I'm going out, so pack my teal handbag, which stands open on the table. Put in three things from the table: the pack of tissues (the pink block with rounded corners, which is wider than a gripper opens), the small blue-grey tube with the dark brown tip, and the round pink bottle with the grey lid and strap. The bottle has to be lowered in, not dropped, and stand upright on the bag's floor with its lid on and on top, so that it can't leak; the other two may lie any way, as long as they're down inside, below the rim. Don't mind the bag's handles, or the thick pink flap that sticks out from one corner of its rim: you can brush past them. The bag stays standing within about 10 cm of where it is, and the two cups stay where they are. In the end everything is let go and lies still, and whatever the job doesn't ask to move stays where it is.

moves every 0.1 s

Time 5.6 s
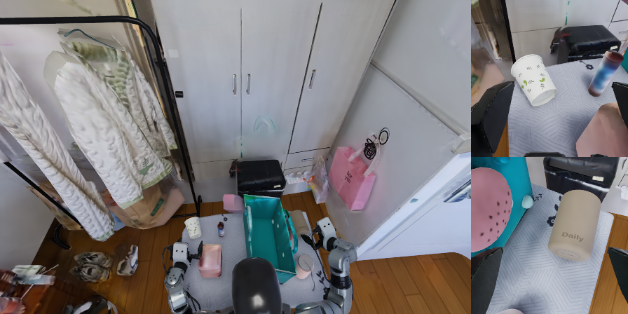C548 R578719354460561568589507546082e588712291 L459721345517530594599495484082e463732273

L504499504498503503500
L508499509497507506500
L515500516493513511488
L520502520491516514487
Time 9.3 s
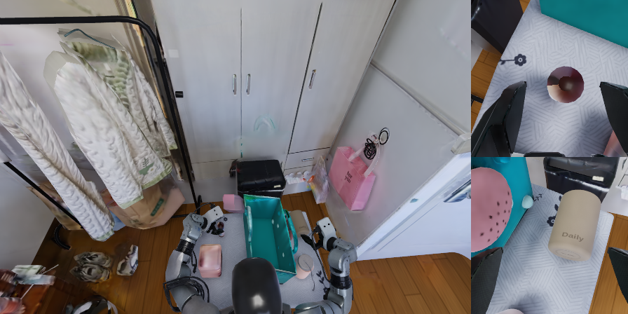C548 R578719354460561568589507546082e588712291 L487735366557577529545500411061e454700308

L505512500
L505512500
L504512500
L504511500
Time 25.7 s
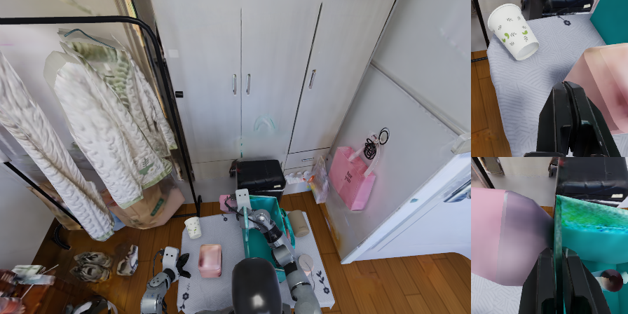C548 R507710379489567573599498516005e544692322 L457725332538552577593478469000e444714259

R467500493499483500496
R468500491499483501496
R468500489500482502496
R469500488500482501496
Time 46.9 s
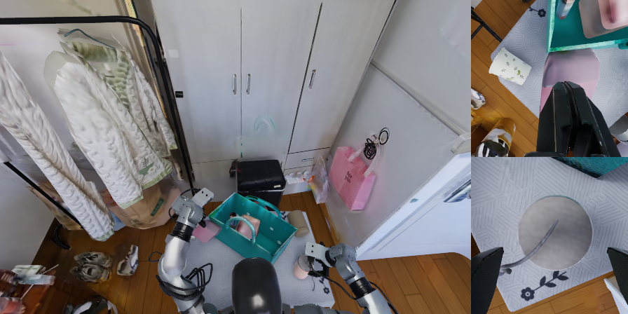C548 R575730326462592512533502594081e600684276 L473696356528592526577495436000e460660304

R493515501
R493515501
R494513499
R495511499
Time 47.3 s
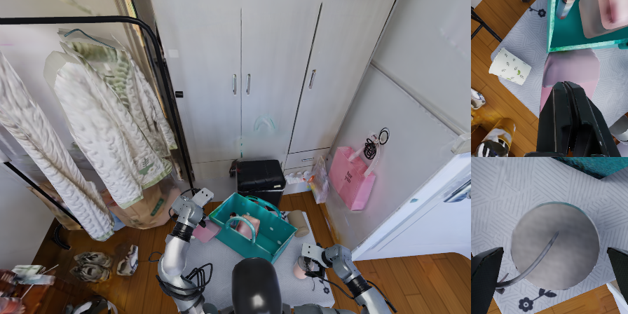C548 R573734326462592512534502594081e600685277 L473696356528592526577495436000e460660304

R495510499
R494509500e500497503
R494509500e500498503
R494509499
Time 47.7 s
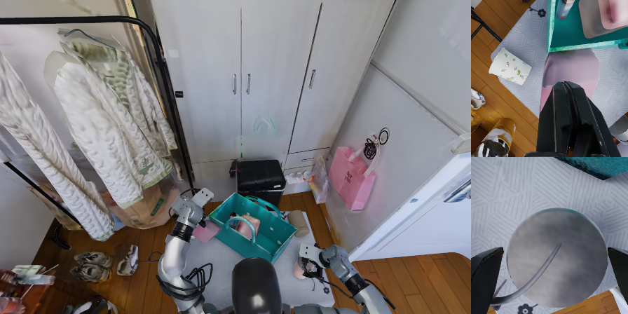C548 R572737326463592511533502594081e599684278 L473696356528592526577495436000e460660304

R496506499500500500460
R497504499500500500460
R498502499500500501460
R498502499500500501460
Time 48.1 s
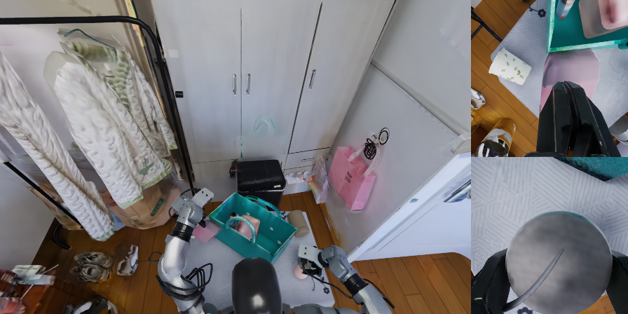C548 R571738327463592512533501594062e599684278 L473696356528592526577495436000e460660304

R498501499500500501460
R498501499500500501460
R499501499
R499501499
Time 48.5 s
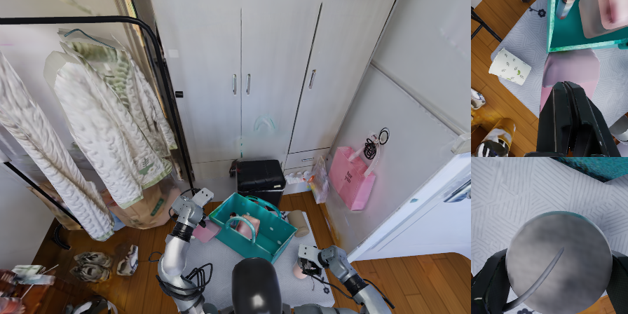C548 R571738327462592512533501594062e599685278 L473696356528592526577495436000e460660304

R499501499
R499501499
R499501499
R499501499
R499501499
R499501499
R499496499
R499490499500502502490
R499474500503505506490
R498458504506508510490
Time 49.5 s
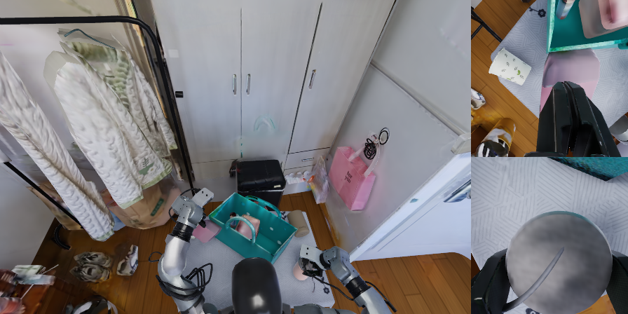C548 R571734325459590513538504592062e600685276 L473696356528592526577495436000e460660304

R502437507512512515490
R505425508516516518490
R509418506519519522490
R508416504521518525490
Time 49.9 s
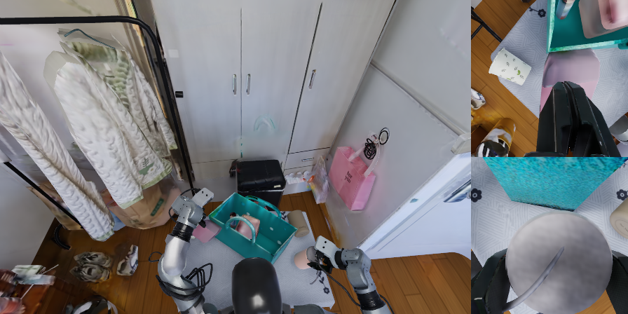C548 R572711327444575536555501584062e600688270 L473696356528592526577495436000e460660304

R503424507519515526490
R498432511518512526490e500501504
R490447517514506523490e501496512
R484458521511503520490
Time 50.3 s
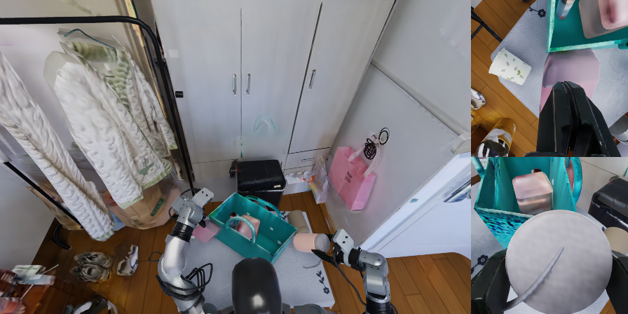C548 R571689332432547556565504576062e599690271 L473696356528592526577495436000e460660304

R478468525507499516490
R475479526503498513490
R473488527500497509490
R472492526500497506490
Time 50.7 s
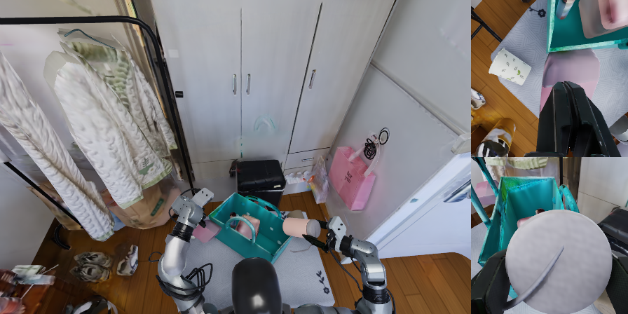C548 R563682340425534557563509577062e599688279 L473696356528592526577495436000e460660304

R472497524499497503490
R473499522
R473505519498498498490
R473509517497498495490
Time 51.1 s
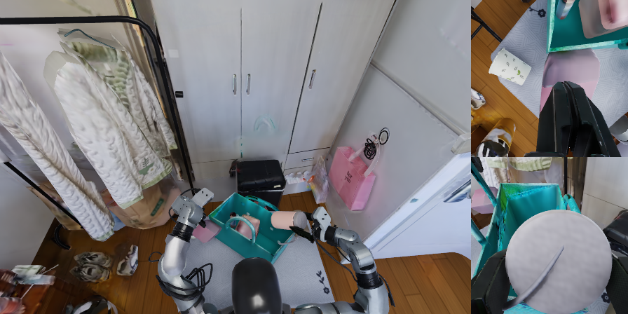C548 R552683348424536554561510579062e598682285 L473696356528592526577495436000e460660304

R474516514496498492490
R476521512495499490490e494486517
R479529509494498488490e493497523
R482538506490498485490
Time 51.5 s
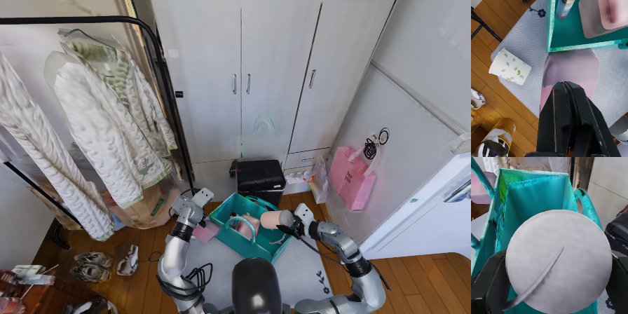C548 R542689351427547549558506581062e595678292 L473696356528592526577495436000e460660304

R489542505490499481490
R492541505490499480490
R496543503490498479490
R497541503490498479490
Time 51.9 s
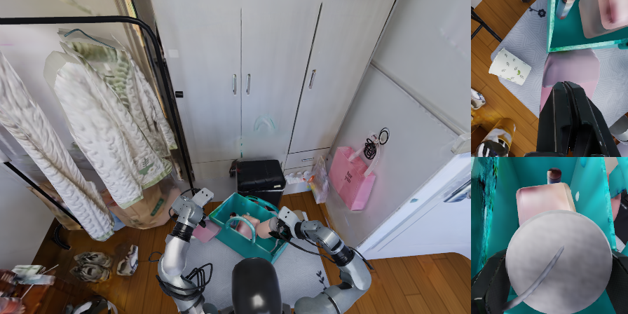C548 R538703351436566539555503583062e592679301 L473696356528592526577495436000e460660304

R498537504492497480490
R497537505491497481490
R496536505493497484490
R494535505494497486490
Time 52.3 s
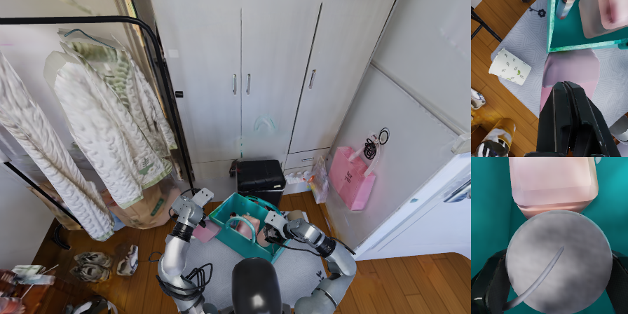C548 R536717350452583528551501586062e585681310 L473696356528592526577495436000e460660304

R492534504495496488490
R490532504496495489490
R492529504497496491490
R491526504498496494490
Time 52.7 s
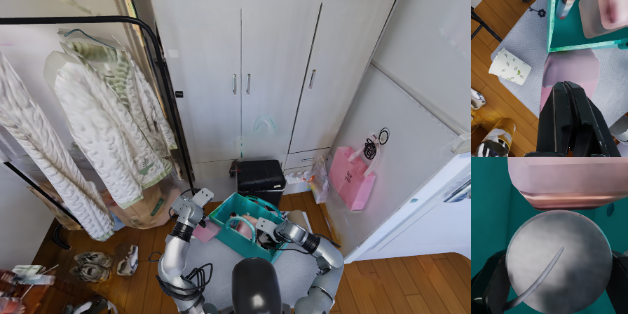C548 R532733349463592516545503589062e578686315 L473696356528592526577495436000e460660304

R494518506500498496490
R494512505
R497504505
R498503503e499496501
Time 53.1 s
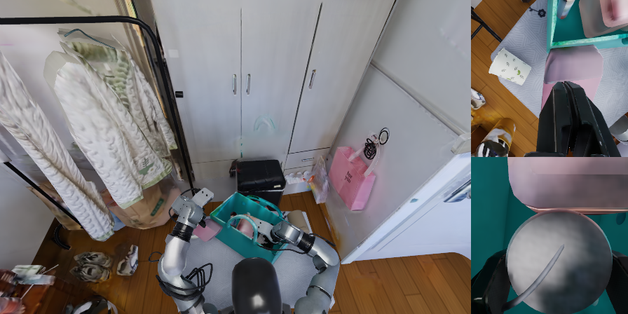C548 R530736349464592515544502590062e576688317 L473696356528592526577495436000e460660304

R499503503e499495501
R500503501
R501503501
R501503501
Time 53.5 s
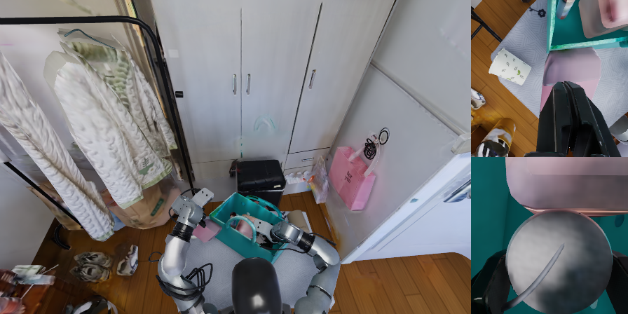C548 R530736350464592515543502590062e576686317 L473696356528592526577495436000e460660304

R501503501
R501503501
R501503501500500499521
R501503501500500499521
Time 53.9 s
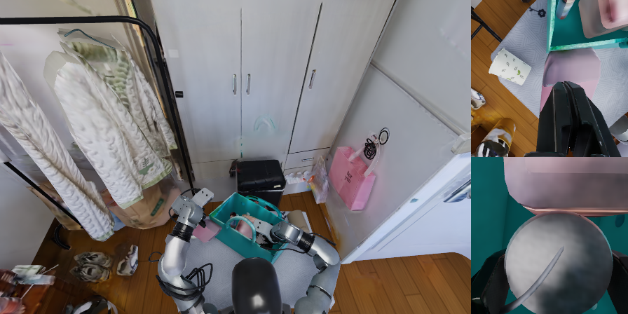C548 R530737349464592515543503590071e576686317 L473696356528592526577495436000e460660304

R501503500500500499518
R499496503
R499496503
R499496503
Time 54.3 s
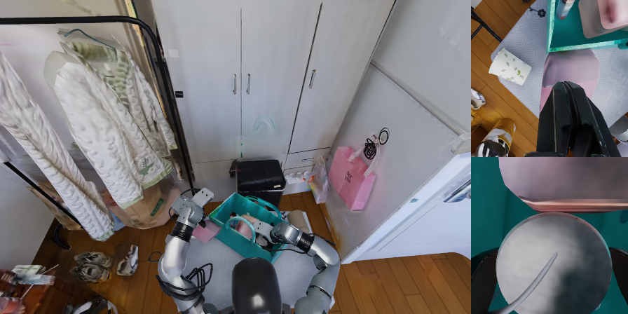C548 R530738349465592515543502590081e576687317 L473696356528592526577495436000e460660304

R499497503
R501494501500499499500
R503492498500499498500
R506482497499499496500
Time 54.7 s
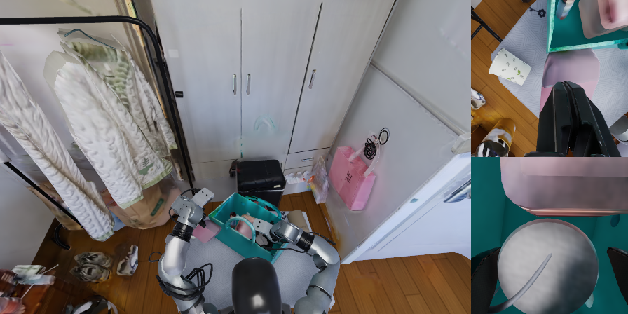C548 R530735350466593516543500590081e575684317 L473696356528592526577495436000e460660304

R510475496497499495500
R508463497496499497500
R511461498494501498500
R511458501494504500500
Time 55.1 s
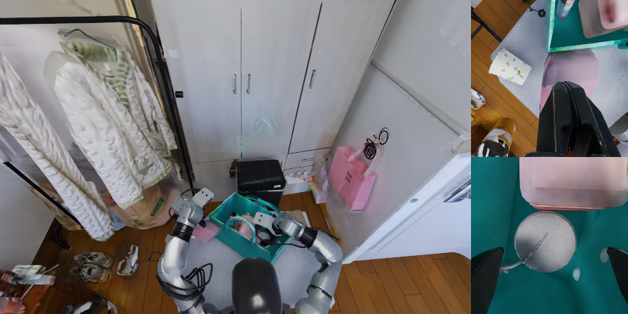C548 R532720350467594513541501591081e574675317 L473696356528592526577495436000e460660304

R511458502494505502500
R515462504495508502500
R518466506496510501500
R521472509497511500500
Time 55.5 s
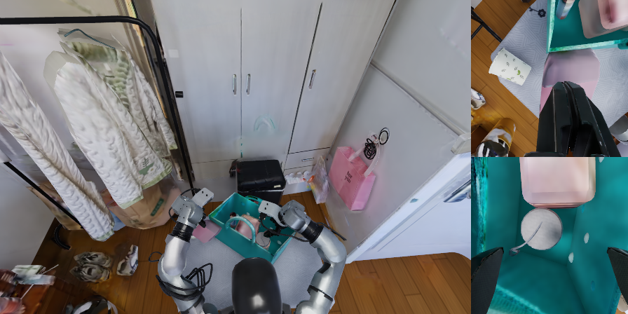C548 R535705352466593512547506588081e572665315 L473696356528592526577495436000e460660304

R525477511498512499500
R537483515499516497500
R545486517499519495500
R556492515499520494500
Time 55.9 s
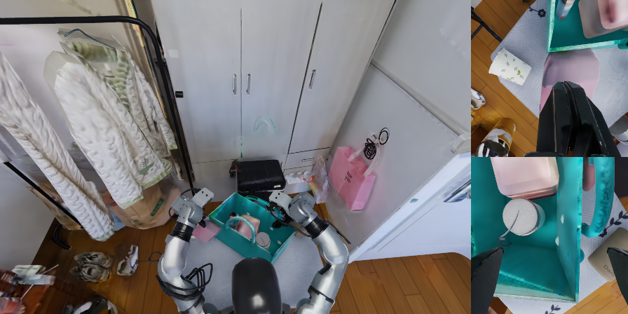C548 R546698357470594517562505578081e572660312 L473696356528592526577495436000e460660304

R563496512500520493500
R556500506501516495500
R545500503502511497500
R526500500501505498500e507496492
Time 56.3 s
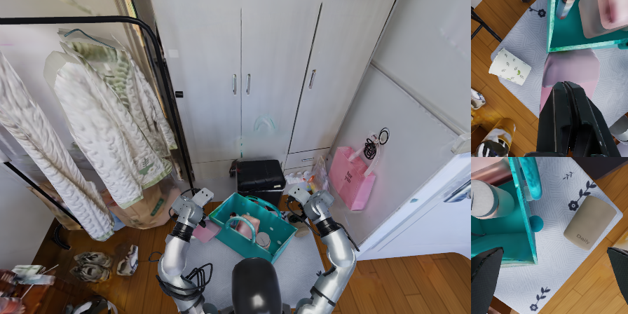C548 R563696360478594524574500567081e575660310 L473696356528592526577495436000e460660304

R513502500500503498500e502496496
R505504499
R504505499
R503504499
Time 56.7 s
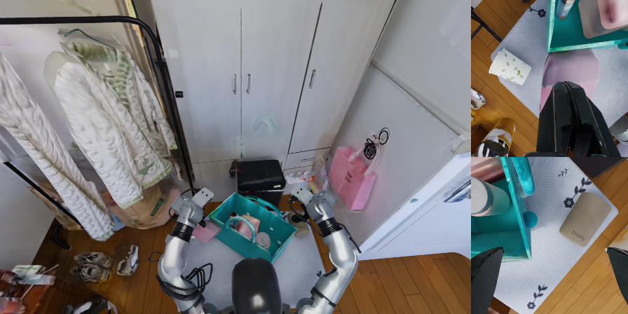C548 R564696360479595524575500567081e576659309 L473696356528592526577495436000e460660304

R503503499
R502502499
R502502499
R501501500
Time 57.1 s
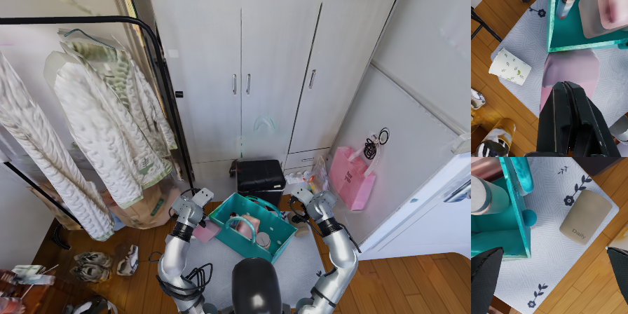C548 R564697360479595524575500566081e576659309 L473696356528592526577495436000e460660304

hold
hold
hold
hold
L500500500499499500540
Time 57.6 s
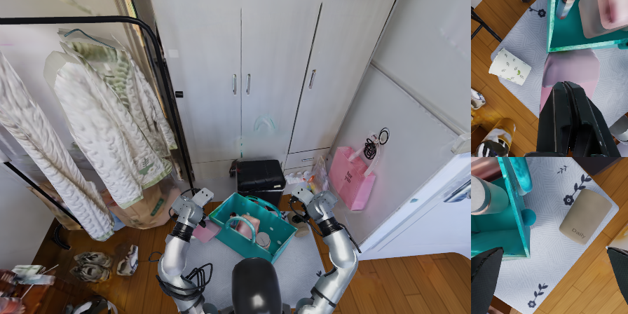C548 R565697360479595524575500566081e576659309 L473696356528592526577495436000e460660304

L500500500499499499540
L499500500500499500540
L498500500500499500540
L499501500500500500539
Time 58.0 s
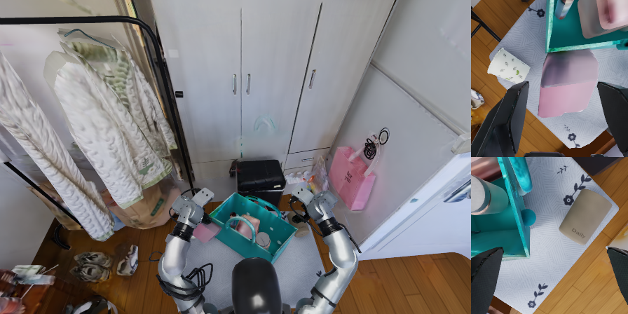C548 R565697360479595524575500566081e576659309 L474696356528593525577494436065e460660305

L500500500500500500525
L499500500500500500509
hold
hold
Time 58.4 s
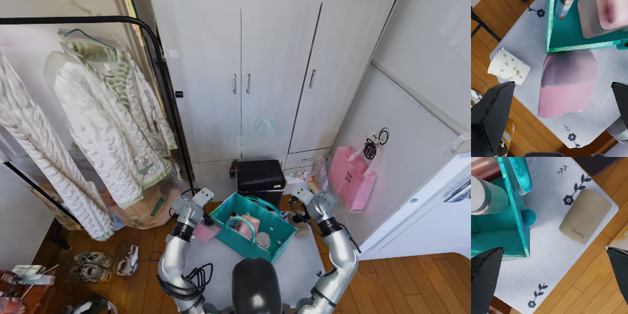C548 R565697360479595524575500566081e576659309 L474696356528593525577494436081e460660305

hold
hold
hold
hold
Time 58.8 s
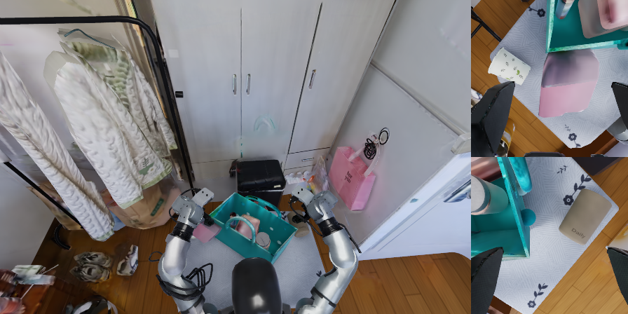C548 R565697360479595524575500566081e576659309 L474696356528593525577494436081e460660305

hold
hold
hold
hold
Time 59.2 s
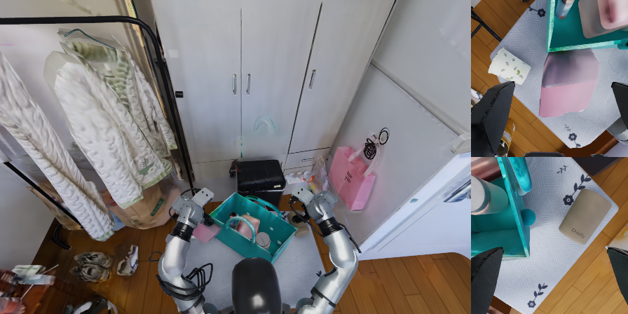C548 R565697360479595524575500566081e576659309 L474696356528593525577494436081e460660305

hold
hold
hold
hold
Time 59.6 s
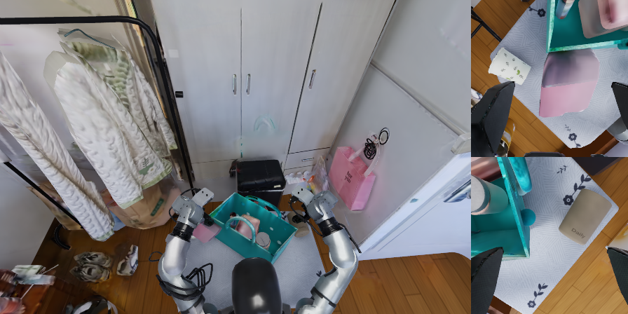C548 R565697360479595524575500566081e576659309 L474696356528593525577494436081e460660305

done
